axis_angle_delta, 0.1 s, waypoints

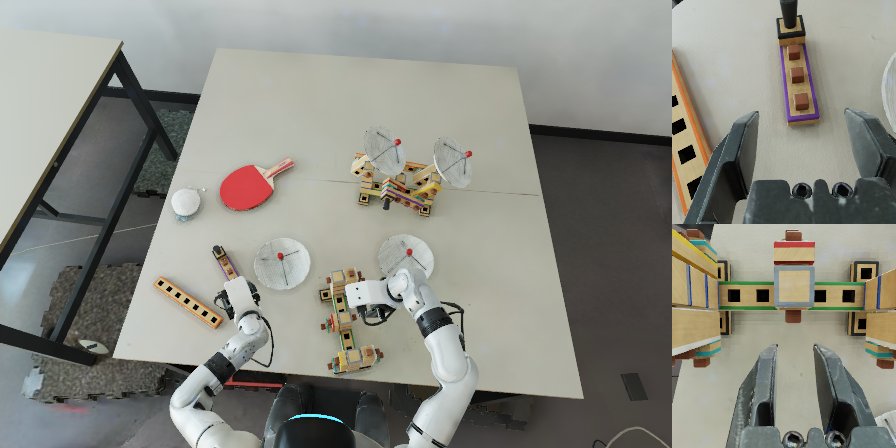R 321 -78 148, -13 47 -88, 97 25 -1, 23. L 378 258 66, 74 49 -45, 54 -84 -3, 58. Camera 65 -12 1050, 47 2 -88, 6 -100 1

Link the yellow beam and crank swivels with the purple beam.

right position: 0.0 0.0 0.0; rotation: 0.76 -0.45 0.47 0.1; gripper: 2.4
left position: 1.0 0.6 -0.4; rotation: -0.53 0.36 0.77 3.7
